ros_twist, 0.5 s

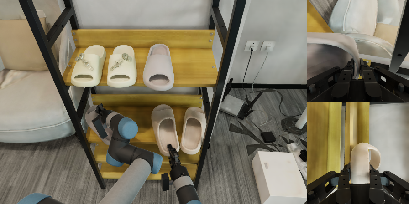R 708 -52 507, 95 29 -8, 8 2 100, 28. L 875 290 559, 65 62 -44, 29 33 90, 10. Camera 151 -9 1401, 69 3 -72, 4 -100 -1

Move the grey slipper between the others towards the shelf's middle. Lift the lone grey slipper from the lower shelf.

right_twist: {linear: {x: 0.000, y: 0.001, z: 0.000}, angular: {x: 0.00, y: 0.00, z: 0.00}}
right_gripper: {position: 0.000}
left_twist: {linear: {x: -0.001, y: 0.001, z: 0.000}, angular: {x: 0.00, y: 0.00, z: 0.00}}
left_gripper: {position: 0.000}
